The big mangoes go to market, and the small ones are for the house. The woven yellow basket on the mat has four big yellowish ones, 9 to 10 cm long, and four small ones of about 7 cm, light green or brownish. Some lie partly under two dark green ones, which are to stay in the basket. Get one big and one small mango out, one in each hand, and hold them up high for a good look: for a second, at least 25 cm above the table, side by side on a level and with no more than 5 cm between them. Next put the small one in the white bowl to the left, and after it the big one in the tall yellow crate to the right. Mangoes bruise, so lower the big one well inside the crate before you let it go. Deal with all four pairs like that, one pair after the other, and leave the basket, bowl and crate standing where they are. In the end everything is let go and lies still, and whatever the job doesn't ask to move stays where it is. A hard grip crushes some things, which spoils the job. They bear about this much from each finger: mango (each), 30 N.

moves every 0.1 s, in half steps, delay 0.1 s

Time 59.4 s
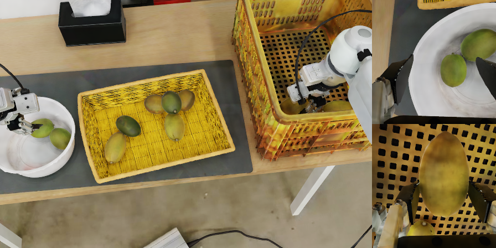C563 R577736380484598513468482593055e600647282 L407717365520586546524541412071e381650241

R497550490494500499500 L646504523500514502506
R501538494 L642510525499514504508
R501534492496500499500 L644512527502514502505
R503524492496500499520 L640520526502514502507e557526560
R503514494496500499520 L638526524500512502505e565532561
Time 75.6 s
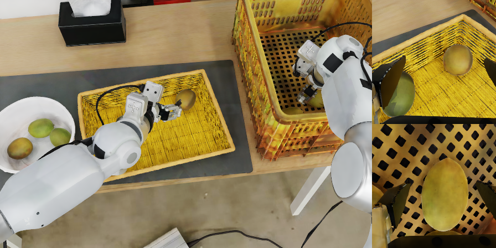C563 R593745401507594534566470569079e577645290 L488723383529558577593500464086e402659264

L540504519497496492500
L513506512e513520508
L506504503e504516501
L498504500
hold
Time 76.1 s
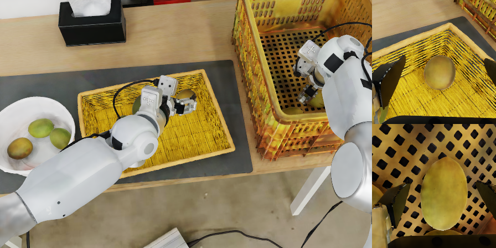C563 R593745401507594534567470568079e577645290 L496723387530557576594494466086e408662268

L498504500
L498504500
hold
hold
hold
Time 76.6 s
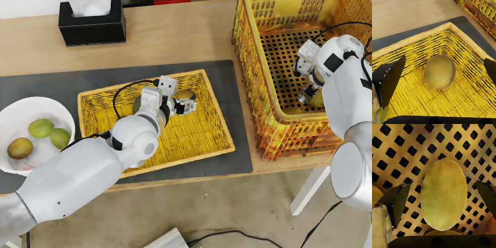C563 R593745401507594534567470569079e577645290 L496724387530558576594495466086e409663268

L501514504
L503528508
L512554516
L515572524
R498480500504500503500 L511574524
R498462500509502507500 L507562521e529546508
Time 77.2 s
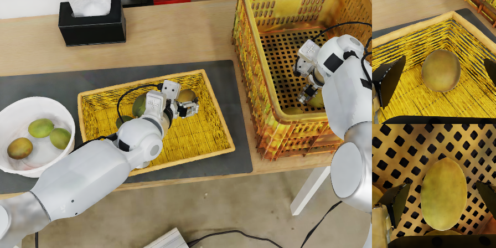C563 R593744401507594534567470568079e578642289 L498735390530557576594495466086e413668270

R496420497516506514500 L506544517e522538505
R493394493522508517500 L507536509
R485368494527508522500 L507520509500500498494
R481362491529508524500 L507516507500500500494
R481358489529508524500 L505512505500500500487
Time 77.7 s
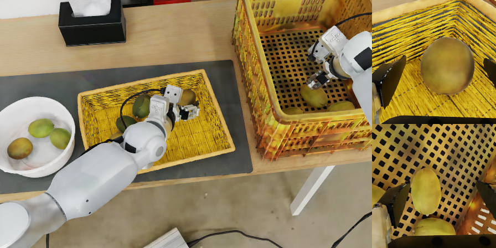C563 R593719401498585552575467557079e591623278 L499744394530558576594495467084e418675271

R481358489529508524500 L506510503500502500487
R464364483525510525500 L504506501500502500487
R447372475523512527500 L506502499500500500487
R412402460512512528500 L506500499500500500487
R390432445502512529500 L506500499500500498487
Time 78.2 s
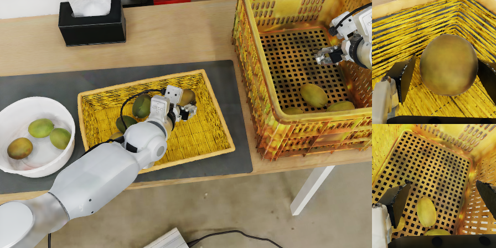C563 R585685398488569571588474540079e606609258 L499746395530558576594495467063e419676272

R369466436493508525500 L504484499500500498487
R366486432487508522500 L504468499500502500487
R364500432485508520500 L504432503500502500494e484484496
R362502431485506520500e464466495 L501402506502500498494e480478495
R363506434485506520500e460468501 L498372502502500498494
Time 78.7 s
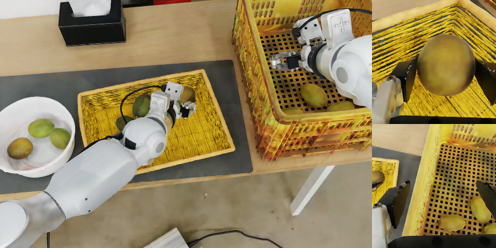C563 R554678382480571567595498531079e605603252 L499739394530559575594495466060e417673271

R369508436486508518500 L495358493502500498504
R375520439486508516500 L478352483
R378526444486506514500 L462364467
R391536451486504512500e491522537 L440386450
R403540457489504511500e521562557 L431398439
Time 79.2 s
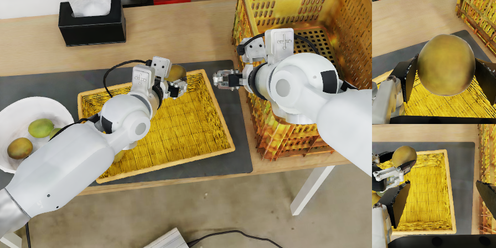C563 R522681368473575561596517521079e596599255 L491708389530559575594494467060e405661265

R403546459488504515500 L419418429
R399546458488504515500 L415428424
R395558458486506512505e503616585 L411434422
R387566457486504512505 L415434422
R382582458486504512500 L413434422e436462401
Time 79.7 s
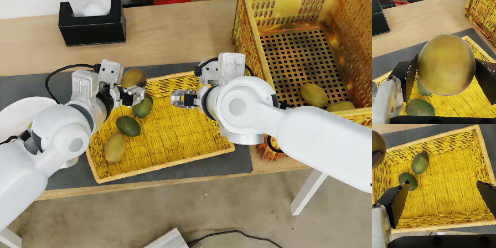C563 R499693360470577556595528512081e598619272 L466690371530558576594494467060e384653246

R384590461487504510500e439584569 L411434424e443462396
R388598463487506508500 L418440431
R390598465487506508500 L427448438
R401590467487506506500e431600547 L453460456
R413582474487506506500e440618541 L469468474
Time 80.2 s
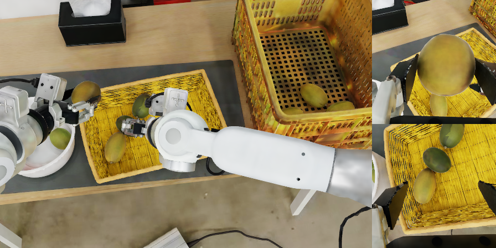C563 R470714351467580550593537504083e582637287 L444677354530558575594494467060e372648223

R432562477489504509500 L492482487e497474477
R455540486493502505500 L497492496e500472488
R480516497e487542506 L502494498
R494508497e497534504 L504494499
R499504496 L506492501
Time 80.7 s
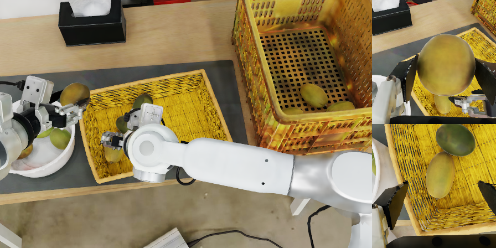C563 R458725348465581546592540499083e572653293 L441675351530558576594495467060e370645217

L504492501
L504494501
L502496500
hold
hold
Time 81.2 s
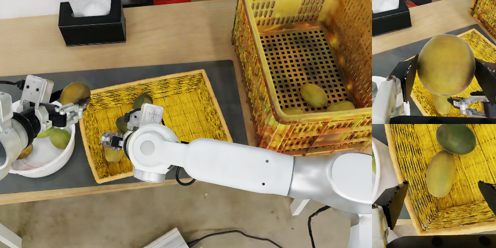C563 R458725347465582546591540499083e572655293 L441674351530558576594494467060e370645217

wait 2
R496514503
R489526507
R478554511e475568505
R472574516e467590504 Le503474496
R471578508 Le505468495
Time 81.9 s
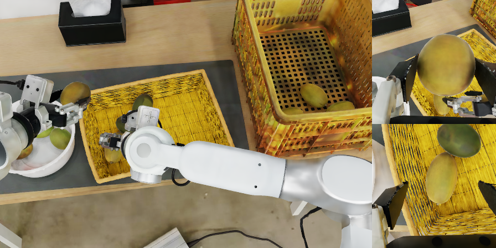C563 R455732350465581547592540500083e570661293 L442674351531558576594494467060e371644217

R474562511
R482542512e476542497
R489538507e480542495 L498504500
R488526502498502500494 L498504500e505470495
R489518505500502500494 Le507466493
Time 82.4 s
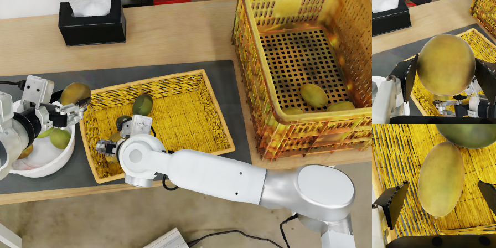C563 R450745352465582546592540499083e564674293 L442674351531558576594494467060e371641217

R493510505500500500487 L498496500
R497510504500500500487
R498506502500500500487
R498504500500500500487e498512498 Le504480497
R498502500500500500487e500510498 Le504482499
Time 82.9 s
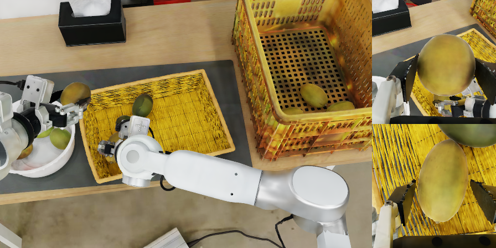C563 R449747353465582546592540499064e562675293 L442674351530558576594494467060e372638216

R496502497500500502487
R498486500504498501487
R500470500510496499494
R501434504520490499494
R503408504527486497494 Le506474497
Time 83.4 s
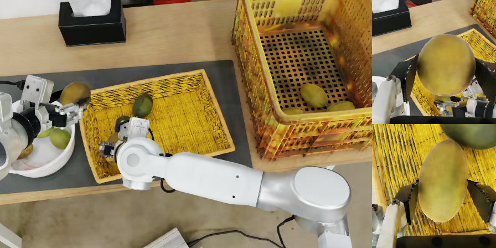C563 R449744352464580549592539503058e564675292 L442674351530558576594494467060e372636216

R516380504533480494504 L510500501e510468501
R526364501537474493500e561462496 L518500504
R542360505533468492500e578464488 L532500504
R550366503527466491500 L540500505
R567368509526468489500 L550502505
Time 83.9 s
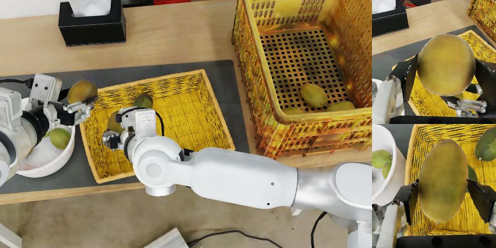C563 R457716353457568559590528533058e578664291 L446674352530558576594494467060e374631218

R576372508522466489500 L558504506e524464531
R583378511520466486500 L560504506e528462534
R587378515520466486500 L556500507
R579388514518470488500 L546500506
R575398516515474490500e552338424 L542502505
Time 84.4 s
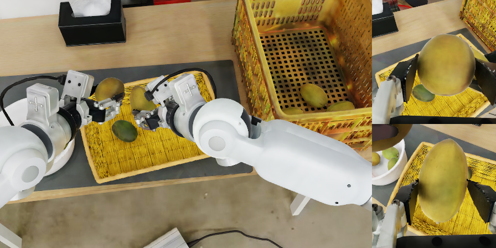C563 R476688354445564554576510565058e599648281 L461673354531557576594494466060e380624226

R560426516514484488500e527362435 L528504504
R552448521511494489500 L522504503
R521478509504496497500 L508502503
R509488509 L502504502
R501494504 L496504501
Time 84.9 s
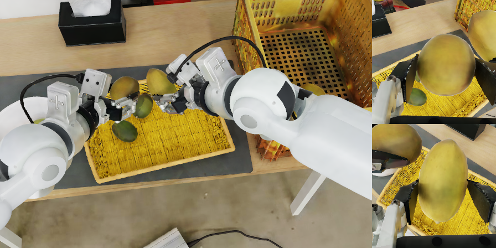C563 R486675356443564551568501574058e606626271 L468673354531558576594494466060e383622230

R499492504 L496504501
R499492504 L496502501
R499492504 L496502501
R500494502
R500494500
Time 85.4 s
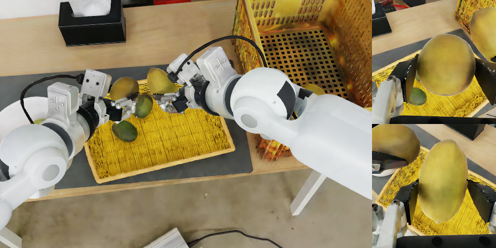C563 R486675356443564551568501574058e606626270 L467674354531558576594494466060e383622230

R500496500
hold
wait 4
R515500508502500498500 L482508498497504504500
R532498516503502496500 L466518496495506507500
R561500530503504494500e512470473 L424534496490508515500
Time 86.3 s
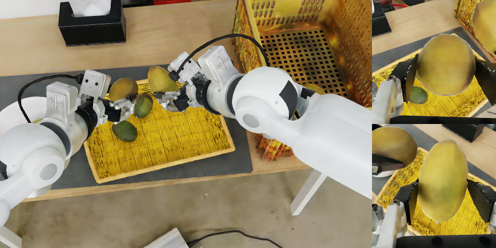C563 R488674357443564552568500574058e607626269 L466675354531559574593496464060e382622229

R577498540505506491500e514466468 L400546491487514521500
R591496548505508491500 L376554494485514524500
R587496544505506491500 L370560491482516526500e493492477
R587498544503506492500e514480474 L366562491482516526500e502484484
R585498543503506492500e509480475 L362560492482516528500
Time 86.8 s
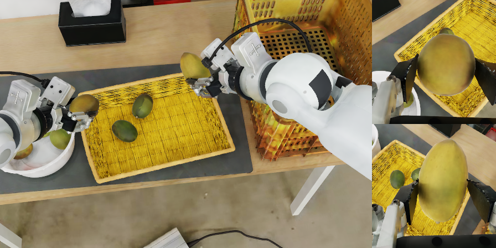C563 R506673366450565557569491571058e611621263 L440689351528574561586509449060e380623224

R591496548505508491500 L370570491480518528500
R589498546505508491500 L376578492479518525500
R587498544505506493500 L390596494475516525500
R587498542505506493500e504482482 L398612493471516524500e547488575
R587496544505506493500e498476484 L422624494467516522500e556504594
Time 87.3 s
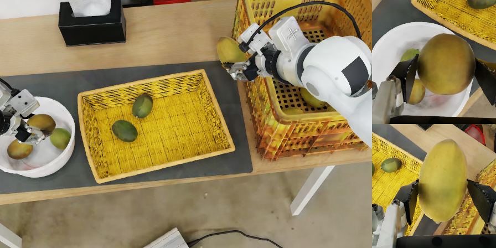C563 R527672377457566562571483568058e614619259 L411709348518590540571516432060e384621231

R589496544503506490500 L430632495465514522500
R589496546503508490500 L456622498470510516500
R587496546505508491500 L470608500474508513500
R585496543505506493500 L482576500481506508500
R587500542505506493500e488482496 L488554500487502504500
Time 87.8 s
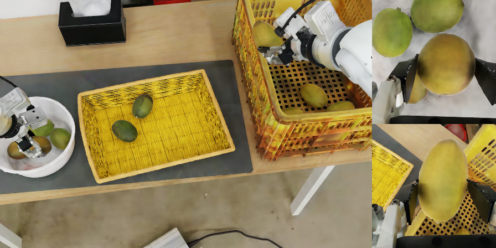C563 R548670388465566567572474564058e614616257 L400738347508599513560506420060e398628253

R589512544503508492500e484480502 L490536501492500503500
R589520542501508490500 L496534499492502503500
R579540541497506490500 L496522497496500503515
R569560539493506489500 L494512497498500502515
R552584531489506489500 L495504495498500500511
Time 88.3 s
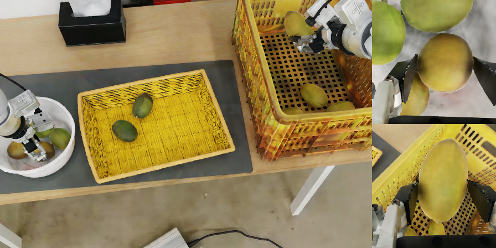C563 R567675398473567569573467561058e611615259 L399745348506600507559502419066e402634260

R539596525487504490500 L497506496
R516622516483502492500 L497488494
R504640513481504491500 L499468494
R493650505477504493500 L496420497
R494648503477504493500 L494388497
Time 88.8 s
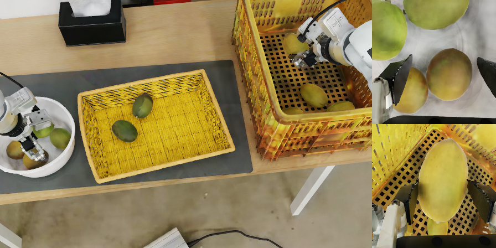C563 R572702403479577560572470563058e602622271 L399740347506600506559501419073e402631258

R495644505479504493500 L501366492508498503508
R495644505479502493500 L506362483512498504508
R497620504481502493500 L527382461524502503519
R502596502485504494500 L542404445534502504515
R503564504491504495500 L550448440526504501517
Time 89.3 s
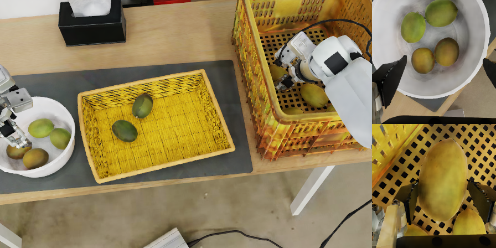C563 R568734404484587546571478567058e589637284 L400708344502598521560515421088e398612243

R504550503492502497500 L546476456518504500510
R504536501 L526498473508502499506e506468467
R506532501496502497500 L514500488e529462494
R502522500496502497520e479510509 L495500495
R502512498498502500520e481500506 L494502497
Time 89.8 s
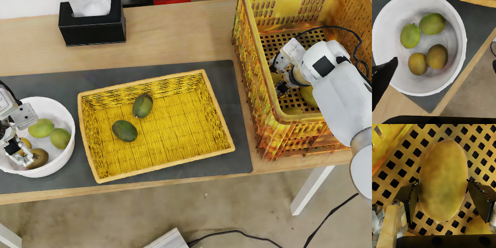C563 R568744405486590542571480567060e584644288 L407703336502595532558525423101e394604227

R508506499498500498515 Le516486504
R510504497 Le516486504
R502504498
R504508497
R503508496
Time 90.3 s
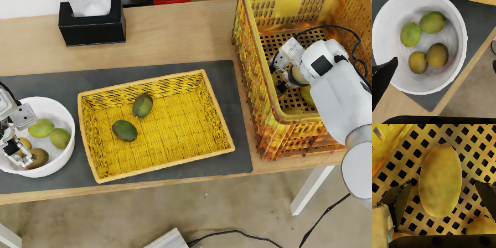C563 R568744405486590541571480567077e581644289 L407703336502595532558525423101e396602227

R503506496
hold
hold
hold
hold
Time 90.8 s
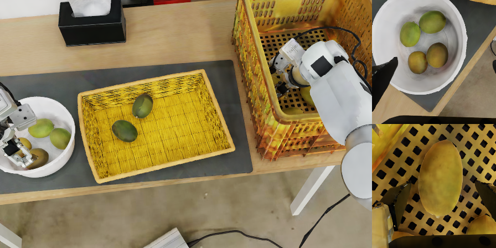C563 R568745405487590541571480567077e582643289 L407703336502595532558525423101e396602227

hold
R502482498504500501500
R504466497508500501500
R511424495516500502500
R511394491522500505500
R510370485525498507500
R508364483526498505500
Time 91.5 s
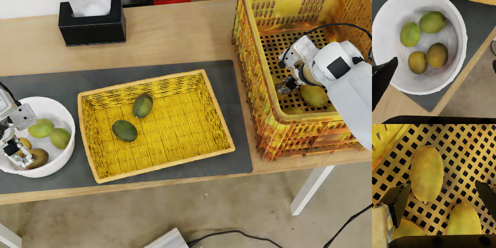C563 R572729403486585552572473563077e592632281 L407703336502595532558525423101e396602227

R510360483528498506500
R510358483528498506500
R516360482528498504507
R514360484530498504508
R514372484526498505514
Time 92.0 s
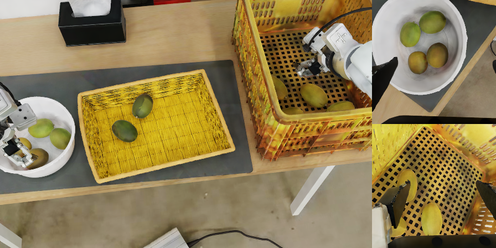C563 R577695400483569570573461556081e609617262 L407703336502595532558525423101e396602227

R512384485524498505511
R509416491518500502515e534500458
R505446493510500501511e522502473
R499472496506500503507
R498484500
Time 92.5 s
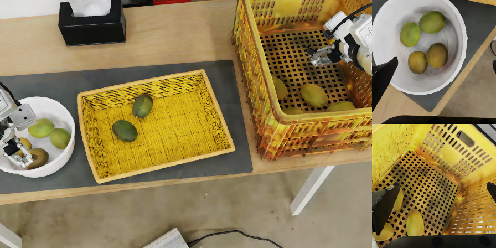C563 R580674397482558580574455550100e617615251 L407703336502595532558525423101e396602227

R498494500
R498494502
R500494502
R500494502
R500494502
R500496500
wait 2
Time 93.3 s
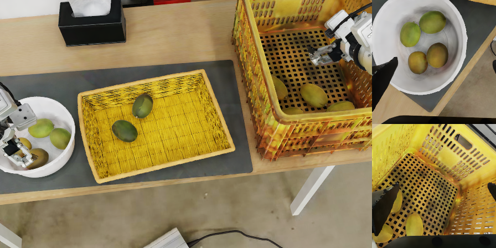C563 R580673397481557580574455549101e618615250 L407703336502595532558525423101e396602227

hold
hold
hold
hold
hold
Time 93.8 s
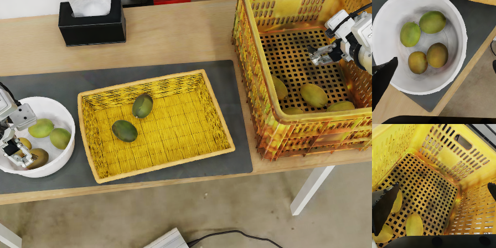C563 R580673397481557580574455549101e618615250 L407703336502595532558525423101e396602227

hold
hold
hold
hold
hold
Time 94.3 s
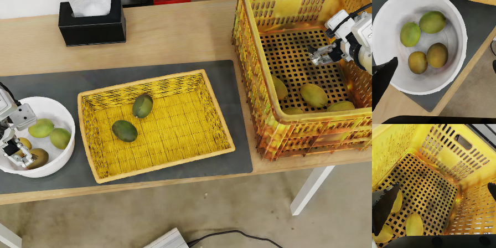C563 R580673397481557580574455549101e618615250 L407703336502595532558525423101e396602227

hold
hold
hold
hold
hold
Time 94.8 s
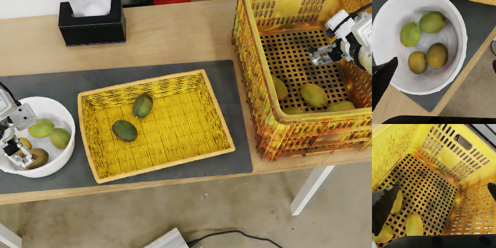C563 R580673397481557580574455549101e618615250 L407703336502595532558525423101e396602227

done
